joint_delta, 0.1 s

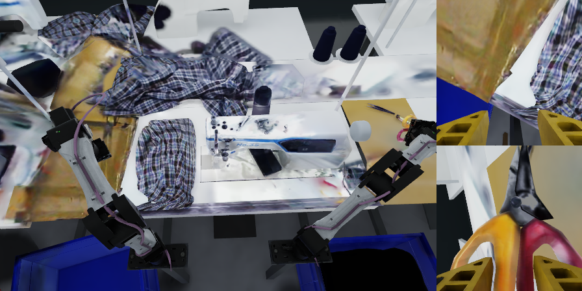R joints -57 138 123 -25 -25 63, 411 -745 147, 73 -34 -59, -59 13 -80, 32. L joints 34 85 95 -80 1 3, 258 421 260, 28 17 -95, 51 -86 0, 40. Camera -174 21 976, 55 0 -84, -3 -100 -2

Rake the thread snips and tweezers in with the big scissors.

R490569550612394628468 L500500500500500500499
